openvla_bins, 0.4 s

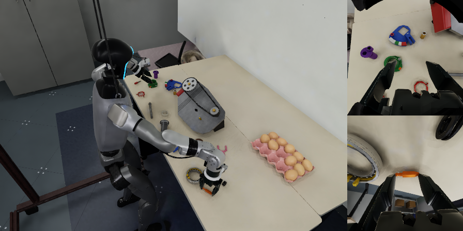R 132 294 936, -11 82 56, 80 41 -45, 45. L -134 -214 1394, 71 45 54, 15 66 -74, 66. Camera 863, 0 -74 -67

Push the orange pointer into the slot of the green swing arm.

119 100 122 145 167 115 108 128 128 128 128 128 128 206
